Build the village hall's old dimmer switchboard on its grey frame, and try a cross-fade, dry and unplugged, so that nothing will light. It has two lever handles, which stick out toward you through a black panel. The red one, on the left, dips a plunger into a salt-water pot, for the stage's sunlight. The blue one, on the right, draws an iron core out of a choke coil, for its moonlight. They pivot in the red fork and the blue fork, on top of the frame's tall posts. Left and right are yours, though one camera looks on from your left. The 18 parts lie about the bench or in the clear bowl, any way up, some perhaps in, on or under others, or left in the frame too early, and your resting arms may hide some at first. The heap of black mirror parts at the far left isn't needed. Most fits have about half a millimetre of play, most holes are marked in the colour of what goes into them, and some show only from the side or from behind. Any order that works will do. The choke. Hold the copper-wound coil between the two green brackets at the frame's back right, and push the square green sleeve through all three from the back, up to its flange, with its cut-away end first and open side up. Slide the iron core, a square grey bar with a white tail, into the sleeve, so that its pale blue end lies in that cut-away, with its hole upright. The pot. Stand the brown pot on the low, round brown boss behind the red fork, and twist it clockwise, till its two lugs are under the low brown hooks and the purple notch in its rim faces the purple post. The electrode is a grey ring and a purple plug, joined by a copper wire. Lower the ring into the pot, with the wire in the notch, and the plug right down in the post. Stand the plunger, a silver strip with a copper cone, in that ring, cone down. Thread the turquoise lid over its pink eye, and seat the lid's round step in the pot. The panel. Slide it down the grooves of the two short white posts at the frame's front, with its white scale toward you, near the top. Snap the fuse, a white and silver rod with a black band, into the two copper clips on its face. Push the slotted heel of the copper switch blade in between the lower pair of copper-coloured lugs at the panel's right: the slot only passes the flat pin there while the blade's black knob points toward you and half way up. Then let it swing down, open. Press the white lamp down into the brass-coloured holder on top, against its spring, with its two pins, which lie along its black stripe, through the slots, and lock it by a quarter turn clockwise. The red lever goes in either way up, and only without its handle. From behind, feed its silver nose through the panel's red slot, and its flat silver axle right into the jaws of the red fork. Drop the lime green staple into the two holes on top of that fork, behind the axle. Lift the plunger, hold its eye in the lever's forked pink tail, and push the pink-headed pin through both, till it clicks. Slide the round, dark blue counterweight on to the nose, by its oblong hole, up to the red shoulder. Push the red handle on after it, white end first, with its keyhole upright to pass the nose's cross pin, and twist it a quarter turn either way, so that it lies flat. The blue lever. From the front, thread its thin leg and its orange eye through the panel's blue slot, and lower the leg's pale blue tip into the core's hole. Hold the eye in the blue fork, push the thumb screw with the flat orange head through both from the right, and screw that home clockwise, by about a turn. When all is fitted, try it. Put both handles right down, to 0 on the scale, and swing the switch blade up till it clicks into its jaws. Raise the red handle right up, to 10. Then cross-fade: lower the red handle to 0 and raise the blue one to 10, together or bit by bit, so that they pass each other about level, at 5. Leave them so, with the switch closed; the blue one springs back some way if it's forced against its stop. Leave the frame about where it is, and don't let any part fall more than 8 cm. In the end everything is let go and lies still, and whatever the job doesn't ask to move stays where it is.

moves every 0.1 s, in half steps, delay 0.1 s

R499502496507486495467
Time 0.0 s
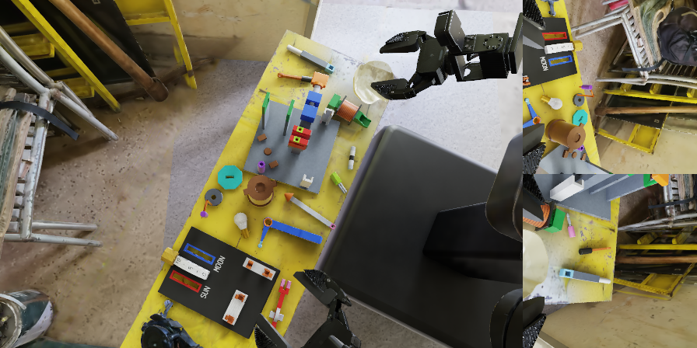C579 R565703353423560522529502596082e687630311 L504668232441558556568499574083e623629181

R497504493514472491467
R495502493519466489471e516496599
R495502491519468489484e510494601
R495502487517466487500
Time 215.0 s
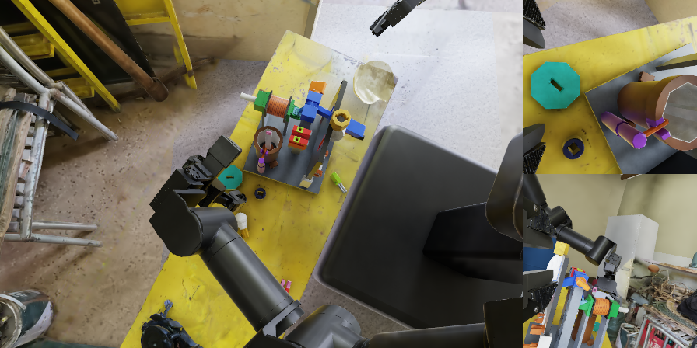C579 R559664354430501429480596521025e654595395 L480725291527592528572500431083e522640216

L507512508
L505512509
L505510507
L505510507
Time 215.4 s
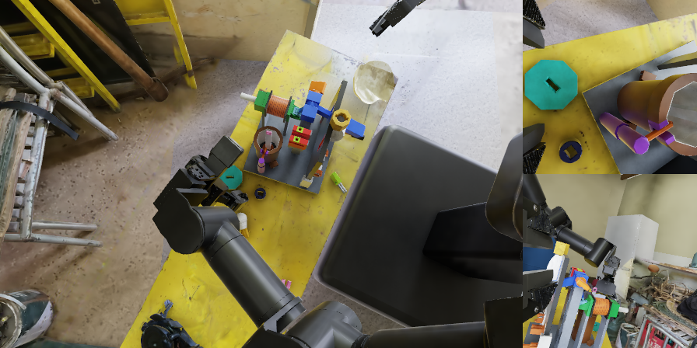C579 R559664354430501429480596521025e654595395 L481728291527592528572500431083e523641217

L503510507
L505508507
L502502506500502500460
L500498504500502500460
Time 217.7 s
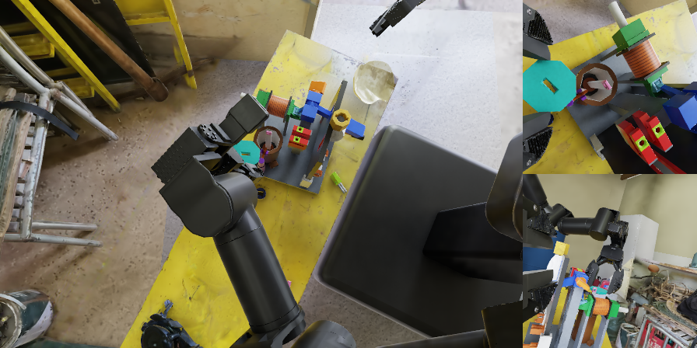C579 R559664354430501429480596521025e654595395 L494691298530592524562499422059e519636211

L553464544501518502490e470468518
L528488524501510502490
L514502508498504501490
L512502510
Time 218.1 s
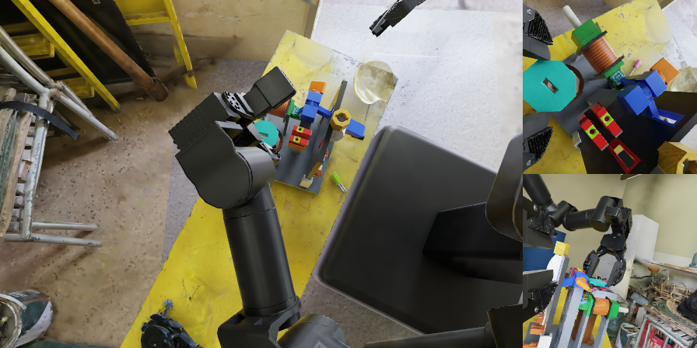C579 R559664354430501429480596521025e654595395 L503684305532593521554500416060e515632214

L511500511500504500490e484476502
L509500507e480472497
L503498501498504501490
L506498504
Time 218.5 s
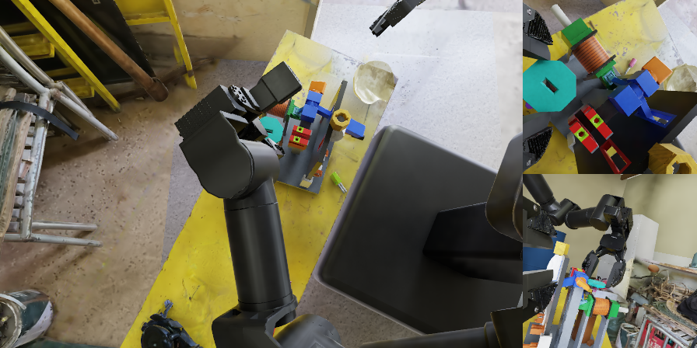C579 R559664354430501429480596521025e654595395 L504684308532592520553500415060e513629215

L508500505
L507500506e489482500
L503500503e489482498
L497498497
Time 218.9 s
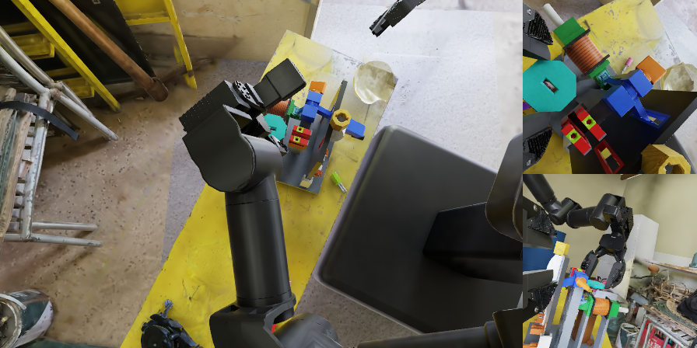C579 R559664354430501429480596521025e654595395 L506685309533592520552500414060e513628216

L499498496
hold
hold
hold
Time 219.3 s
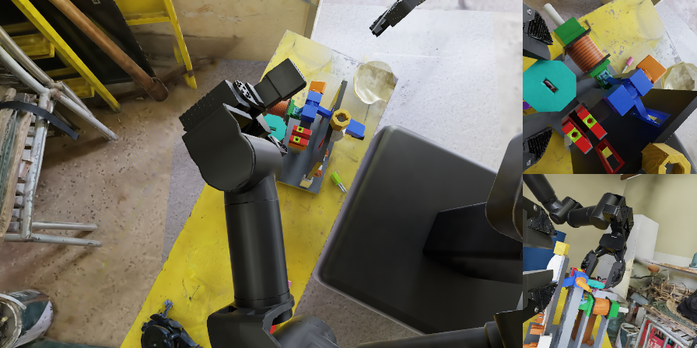C579 R559664354430501429480596521025e654595395 L506684309533593519552500414060e512627215

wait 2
L496502500501502502490
L493502498
L495506498
L497508497
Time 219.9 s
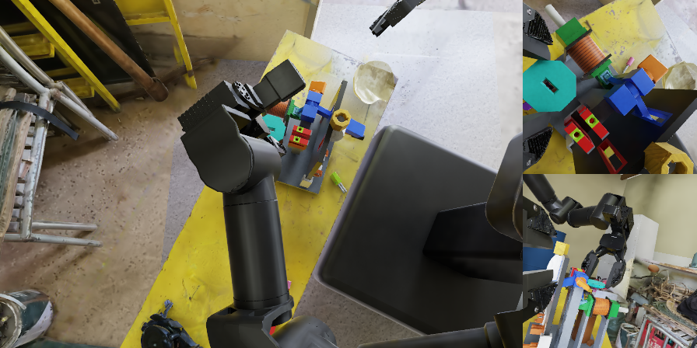C579 R559664354430501429480596521025e654595395 L505684308532593520551500414060e512626215

L499506498e494488496
L499506498e494488496
hold
hold
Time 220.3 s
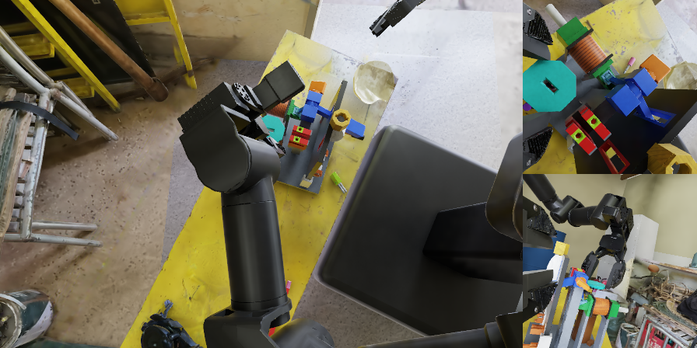C579 R559664354430501429480596521025e654595395 L505685308532593520551501414060e511625215

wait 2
L500506500
L500512500
L500516500
L502518499
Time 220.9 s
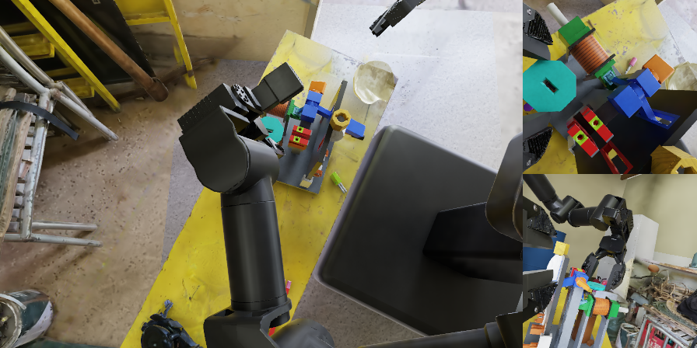C579 R559664354430501429480596521025e654595395 L505687308532593520551501414060e511625215

L503524501
L503530501
L503534501e501502502
L503532501e501502502
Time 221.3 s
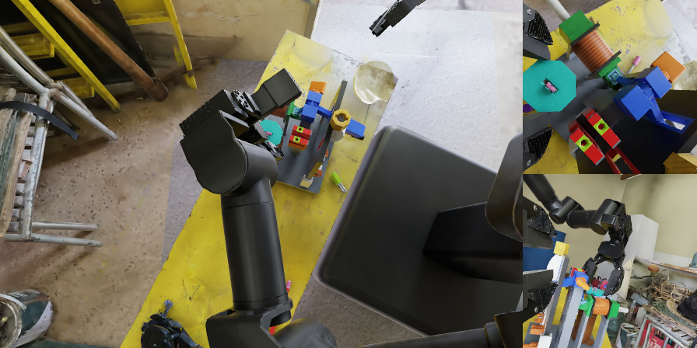C579 R559664354430501429480596521025e654595395 L504692308532593520551501414060e512627215

L504524500
L503518501
L505516502
L503514503
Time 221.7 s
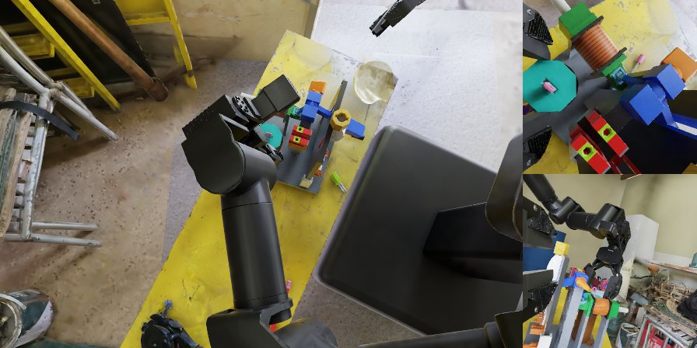C579 R559664354430501429480596521025e654595395 L504696308532593520551500414060e512627215

L503512503
L503512503
L503512503
L503512503
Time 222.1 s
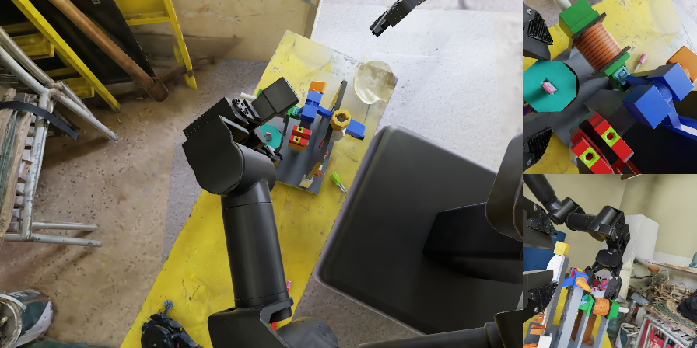C579 R559664354430501429480596521025e654595395 L504698308532593520551500414060e512628215

L503508503
L503504503
L503502503
L503502503
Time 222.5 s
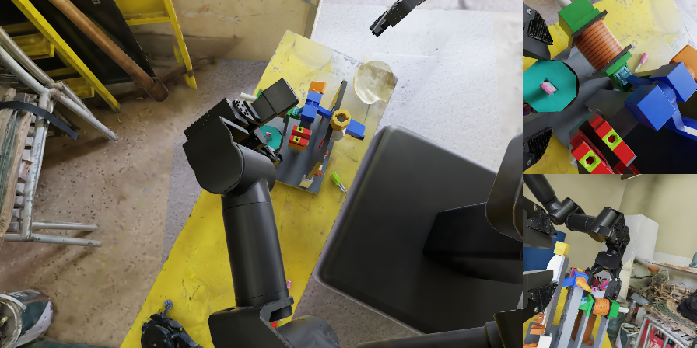C579 R559664354430501429480596521025e654595395 L504699308532593519551500414060e513628216

L503502503
L505502502
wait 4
L500504500503500497490
L500508500
L499510496
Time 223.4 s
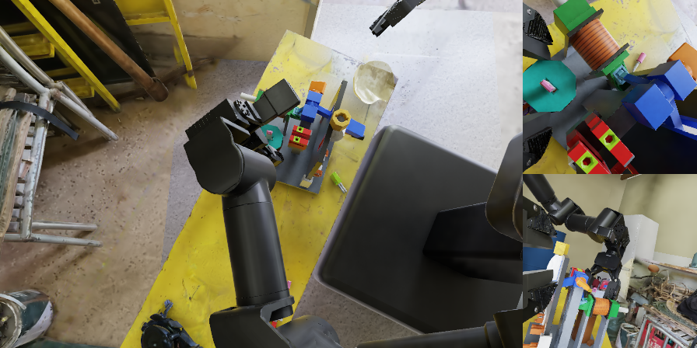C579 R559664354430501429480596521025e654595395 L505701308533592520551501414060e513629216

L499508498
L499506498
hold
hold
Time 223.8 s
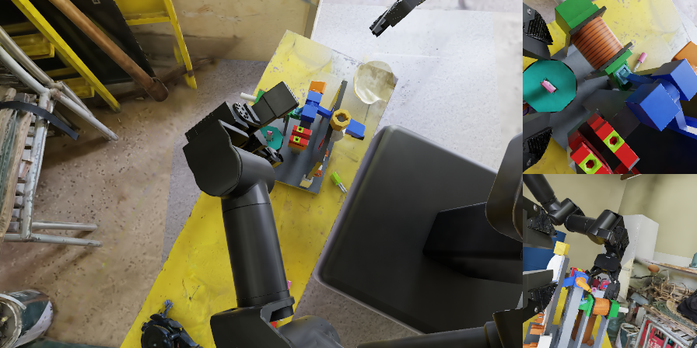C579 R559664354430501429480596521025e654595395 L505701308533592521551501414060e513629216

hold
L499502498502500499514
L499502498502500499508
L499502498499500498506
hold
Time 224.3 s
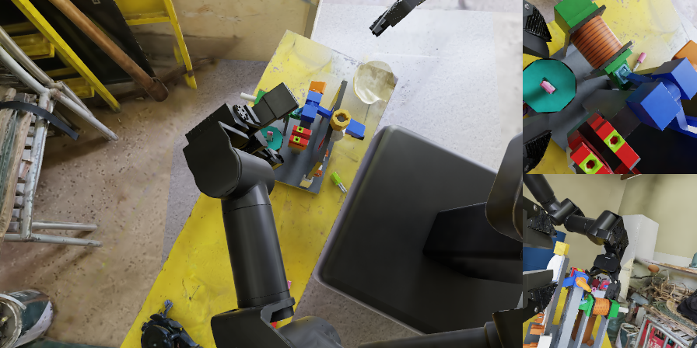C579 R559664354430501429480596521025e654595395 L505702308534592521551501414066e513629215

hold
hold
hold
L492476490504494500500
L483452477508488499500
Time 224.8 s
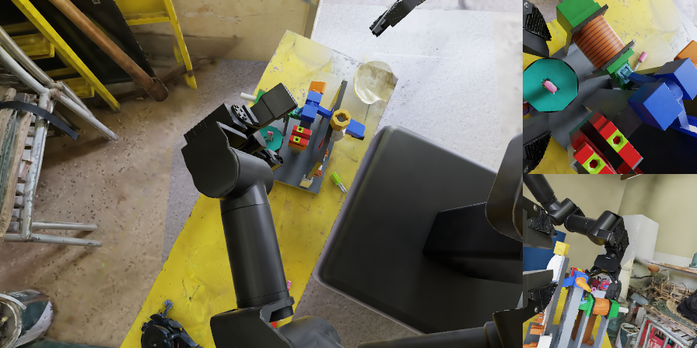C579 R559664354430501429480596521025e654595395 L505701308534592521551501414067e514629214

L479460461512474498466
L488478456516466496466
L499496451517466494471
L500498453519466493487
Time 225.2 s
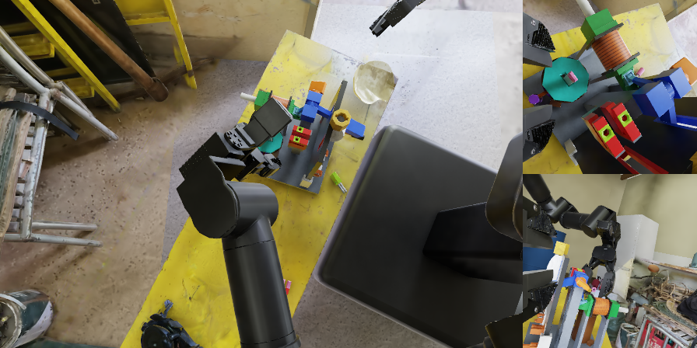C579 R559664354430501429480596521025e654595395 L502694301530587539568510427036e517627198

L503500452519464493500
L508500448517464494500
L521498447517464494500
L531496446517464494500e559472412
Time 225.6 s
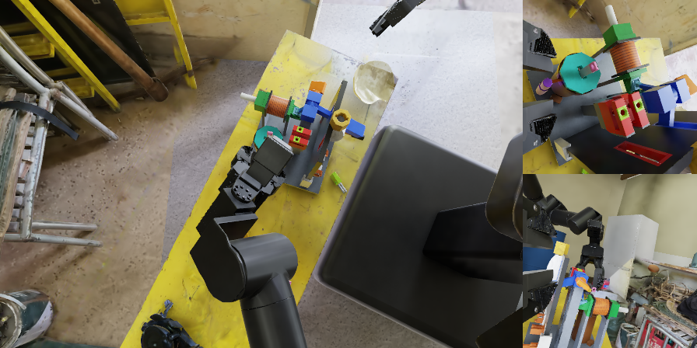C579 R559664354430501429480596521025e654595395 L503692293520579558584516449034e526624181

L548496446514468493500e558458414
L559494446512472493500
L542496465507486495500
L547504472505486496500
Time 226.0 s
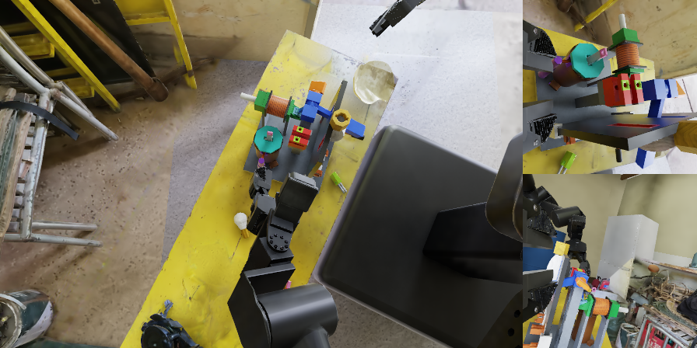C579 R559664354430501429480596521025e654595395 L511691285511572568593517466034e534616167

L555502475510478498500
L555506475507484495500
L554522480508482493500
L558530485515472494500
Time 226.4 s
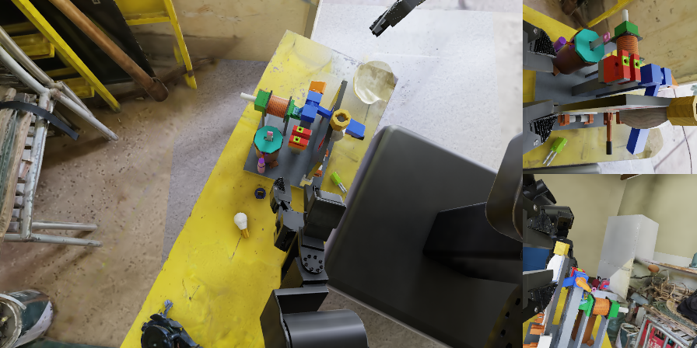C579 R559664354430501429480596521025e654595395 L520691282500566575597519483034e538607161

L556530483508482493500
L552538489508480493500
L545540500516470496500
L566560499517468489500
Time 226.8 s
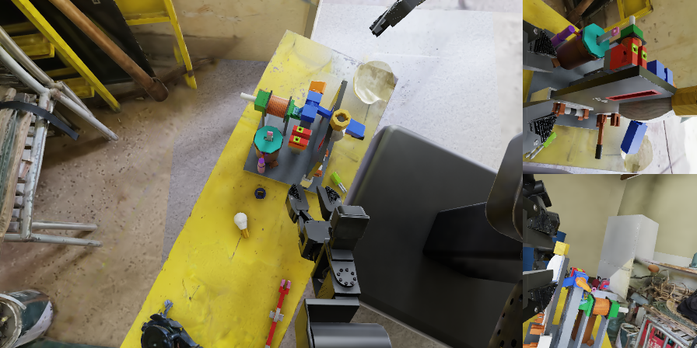C579 R559664354430501429480596521025e654595395 L527695281490559580598518499034e541608160

L563564502517468489500
L539542501509480495500e549554501
L539542502511480494500e559554504
L534548506516472496500
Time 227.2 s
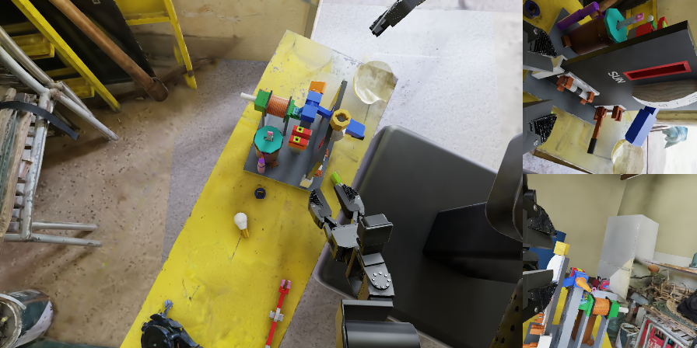C579 R559664354430501429480596521025e654595395 L537705282477551583597512520034e551620160

L539544501509480495500
L536538499507482495500
L525532504512480498500
L537542503511482494500
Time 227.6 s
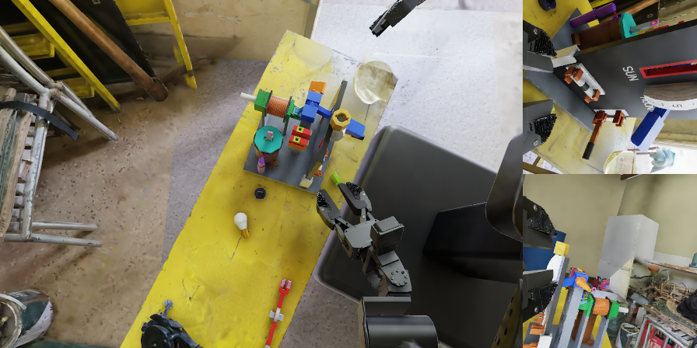C579 R559664354430501429480596521025e654595395 L543713283463544582592507538033e563631163

L524528502505488496500
L518520502506490498500
L516518503506490500500
L519522499504490499500
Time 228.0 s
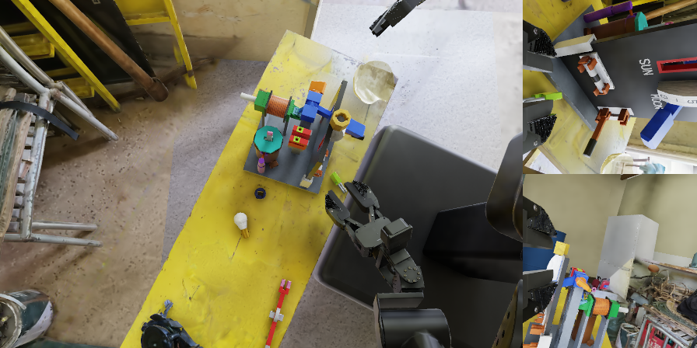C579 R559664354430501429480596521025e654595395 L546717284457541581589504545033e570636166

L515516501503492497500
L511512500504494499500
L511512500
L511512500502496499500
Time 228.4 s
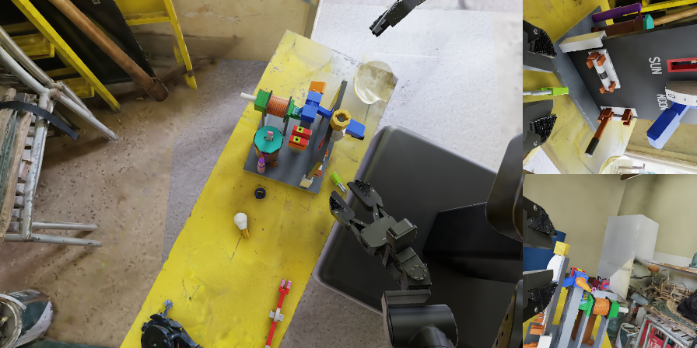C579 R559664354430501429480596521025e654595395 L548719284454539580587502550033e574640169

L509510501502494499500e524508508
L511510500502494499500
L507508497
L501506497
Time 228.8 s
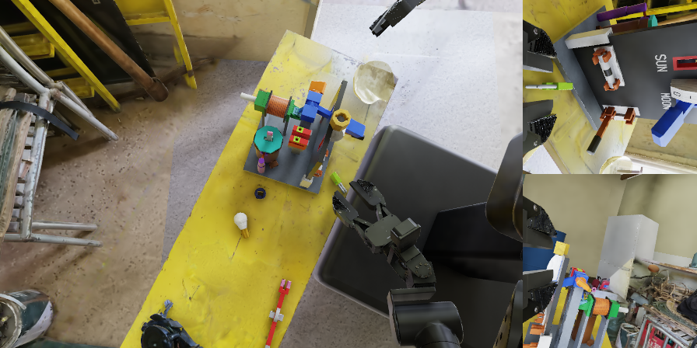C579 R559664354430501429480596521025e654595395 L550721284451538578585500553033e578641170

hold
hold
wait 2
L492506512
L485512523
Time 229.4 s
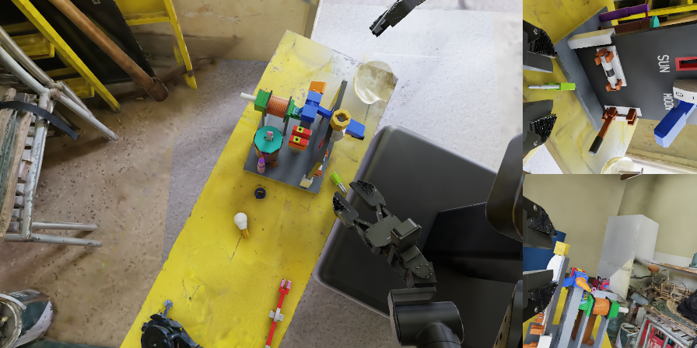C579 R559664354430501429480596521025e654595395 L550722285451538578585500553033e578642171

L481512524
L487510516
L490510512
L492510512
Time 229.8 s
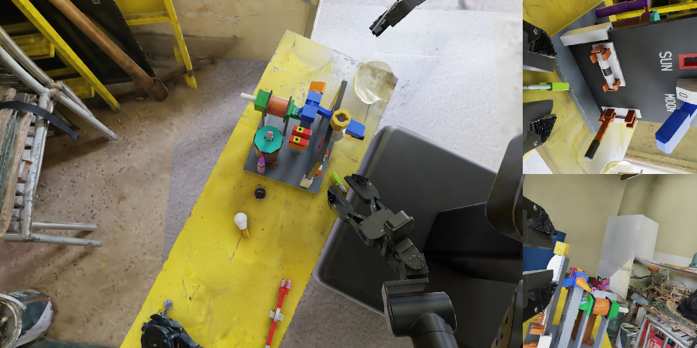C579 R559664354430501429480596521025e654595395 L547723289451538579585500553033e578645174

L492508512
L493506509
L495506508
L494508507
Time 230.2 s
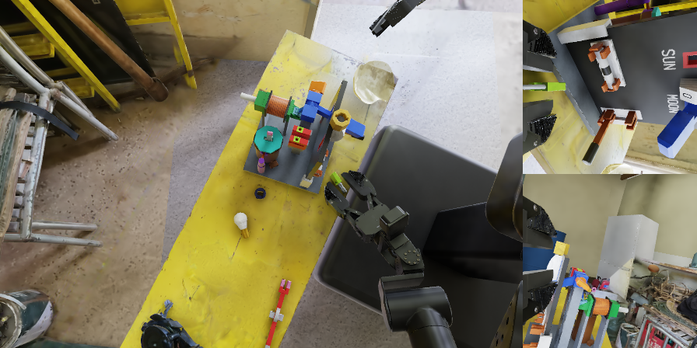C579 R559664354430501429480596521025e654595395 L546724291451538579585501553033e578646175

L494508507
L496506506
L499504503500500500467
L500502500500500500467
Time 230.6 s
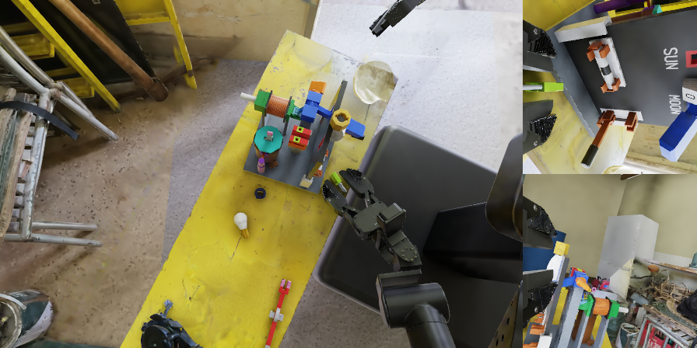C579 R559664354430501429480596521025e654595395 L545725292451538578585501553030e578647177

L500502500500500500475
L500500500500500500492
L500500500500500500492
L502500499500500500492
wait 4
R502502478506488500527 L502470499
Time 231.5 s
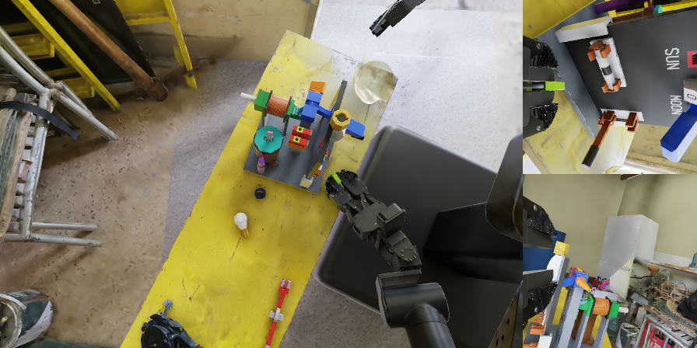C579 R559664354430501429480596521025e654595395 L545725292451537578585501553010e578647176

R505504456512476498527 L504440500
R501498463508480499521 L503450501
R500498466508480499508 L507454502502506506492
R505504456512476498500 L514444503504510509492
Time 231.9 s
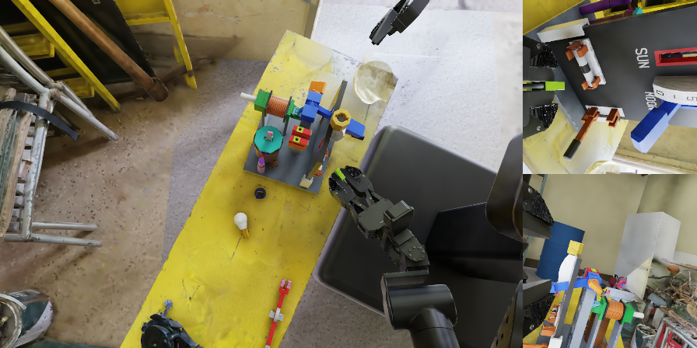C579 R560665347439506421478595524050e652594396 L546716293451536579585501553010e577643172

R500498460510480498500 L515448505505508507492
R503500456512476498500 L520452508505510509492e505486485
R506504447514470497500 L525448510507514514492e503486486
R502500444514468497500 L526438514511516519492
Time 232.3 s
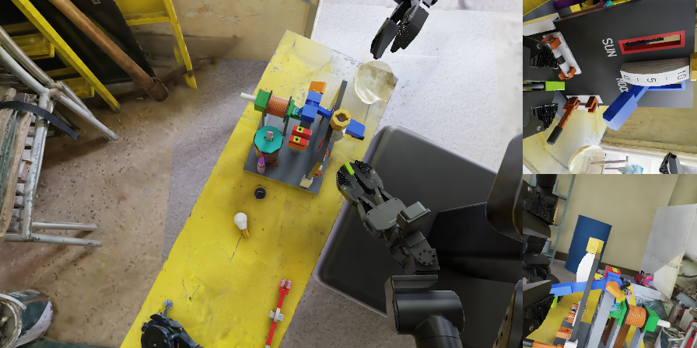C579 R561667337456516412476593529051e647594397 L550704295455528585589506545010e575640169

R504500447514472497500 L527436515512520521492
R502500461510478498500 L525450514510516515492
R504500460510476498500 L521448516510516515492
R507504455514474497500 L525440521511520519492
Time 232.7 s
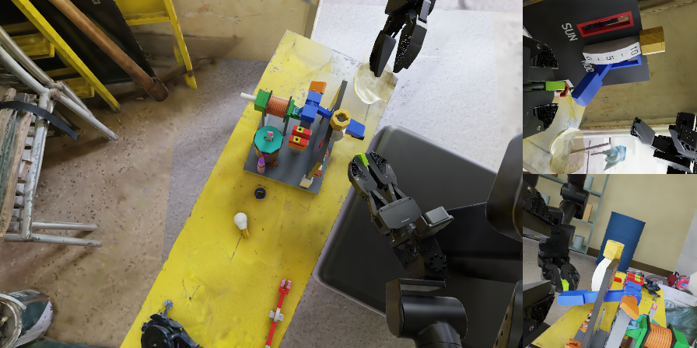C579 R562667329470523407473591531051e640593399 L555694297462517591592513536010e574638167

R502500461510480498500 L517450517510516515492
R504500464508480499500 L514456516510514515492
R504504466510480498500 L519456516510516515492
R504500464510480498500e462506501 L516456515508514516492e497498499
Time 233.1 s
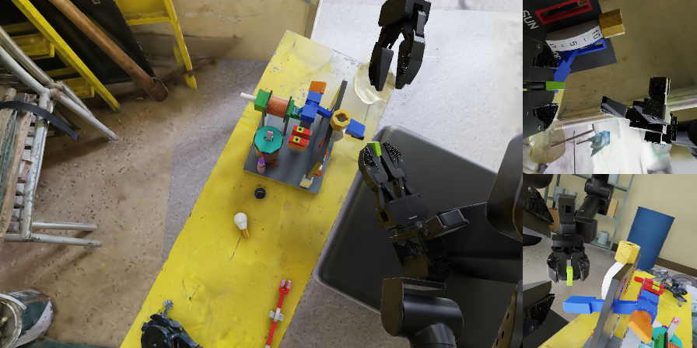C579 R563668321485531406470589534051e631593400 L559684301471507595594522527010e571637167

R502500476506486500500e477508500 L510470509506510511492e502498499
R502502478504488500500 L505476509505506507492
R504504482506488498500 L505478509505506507492
R504502482506490498500 L505478509505506507492
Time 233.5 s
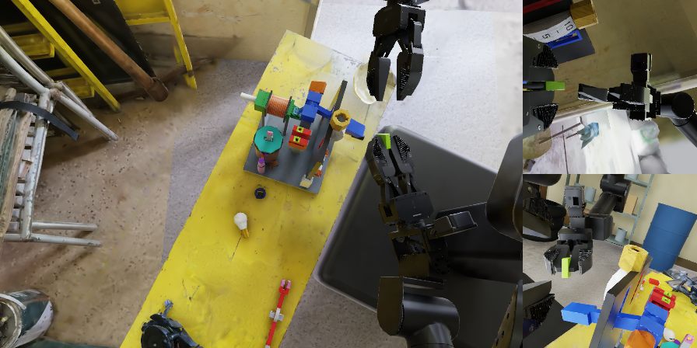C579 R563669316496536407467588535051e625593400 L562677303478500598594528521010e570637167

R500500487504492500500 L502482506505506507492
R502498489502494499500 L502486506502504506492
R502498489502494499500 L501490504502504506492
R500498489 L503490503
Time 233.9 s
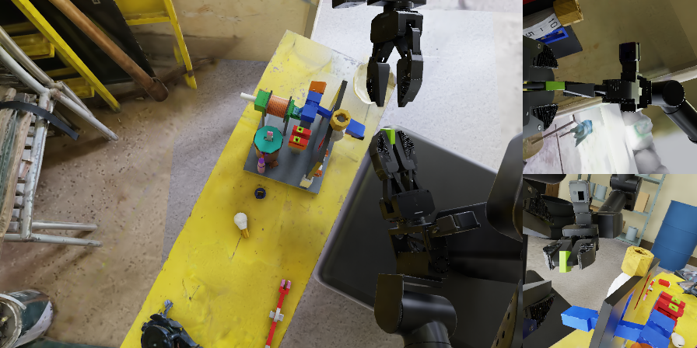C579 R564669314500538408466587536051e621593400 L562674305481497598593530519010e570637167

R500498489502496499500 L503492501501504504492
R501498491502494499500 L503492503
R501498491 L501494502501502504492
R499498496
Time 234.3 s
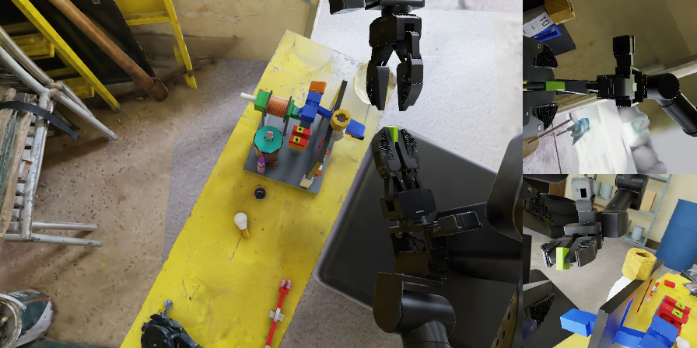C579 R564669312503539408465587536051e619592400 L563672305483496598593532517010e569637167

hold
hold
hold
R500504483
R502510471
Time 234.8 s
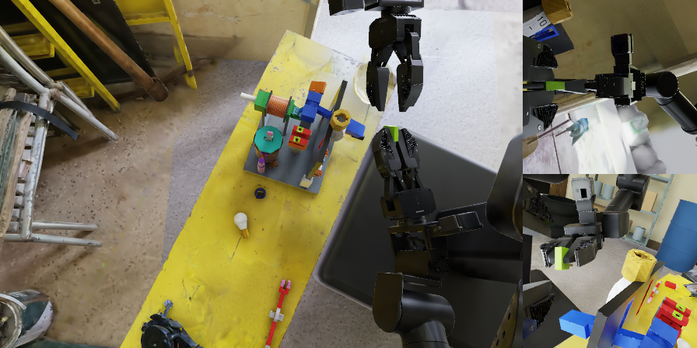C579 R564669311503540408465586536051e618593400 L563672305483495599593533517010e569637167

R506510466
R505508474
R505506479
R504506482
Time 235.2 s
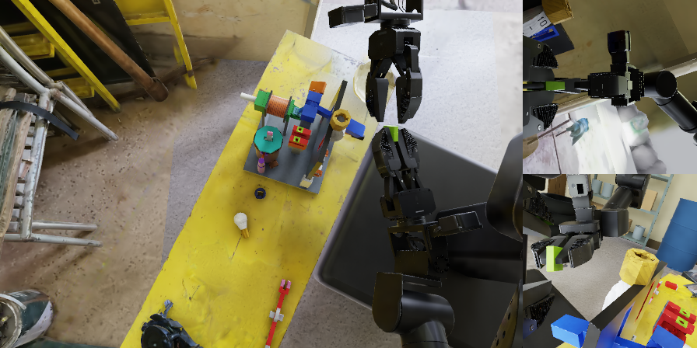C579 R564671306503540408465586536051e616594400 L563672305483495599593533517010e569637167

R504504483
R504506483
R504506483
R504506483
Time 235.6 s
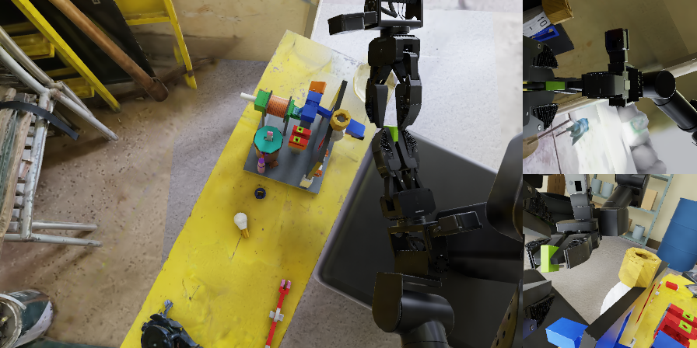C579 R564672303503540408465586536051e614595399 L563672305483495599593533517010e569637167

R504502488
R504500494500500500460
R503500497500500500460
R502500499500500500460
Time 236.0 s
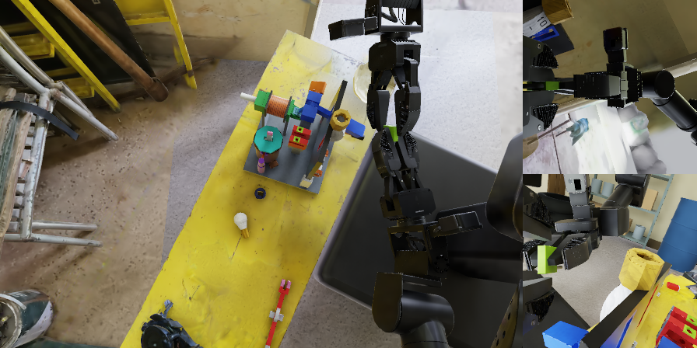C579 R564673302503540408465586536038e614595399 L563672305483495599593533517010e569637167

R502498499499500498469
R502498499499500498469
R502498499499500498469
hold
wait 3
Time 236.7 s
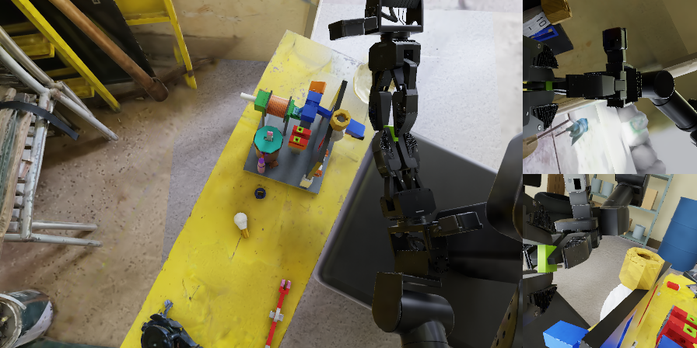C579 R564673302503540408465586536031e614595399 L563672305484495599593533517010e569637167

L500502500500500500514
L500502500500500500512
L500502500500500500510
L501496502
L501496502
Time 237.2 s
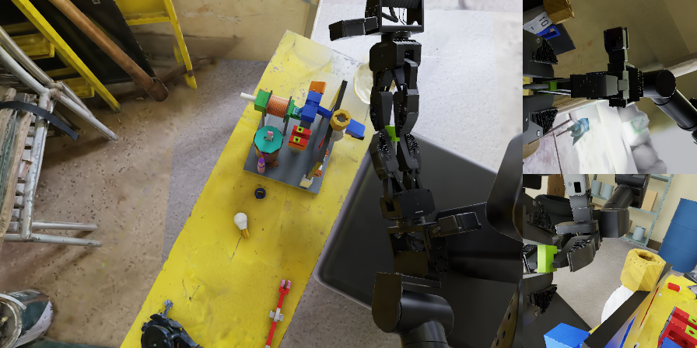C579 R565672301504539408466587536031e613595399 L563673305484495599593533517020e569637167

L501496502
hold
L507500472
L510502441
L510508452
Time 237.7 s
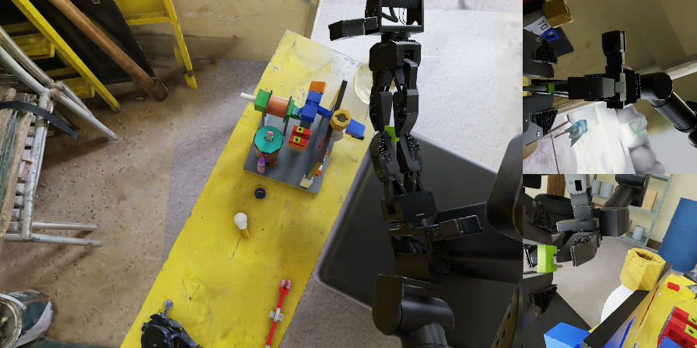C579 R564672302504539408466587536031e613595399 L564672300483494598593533518020e567634165

L501514452491502499524
L494514438487502499524
L494514445489502498519
L482520453482504498508
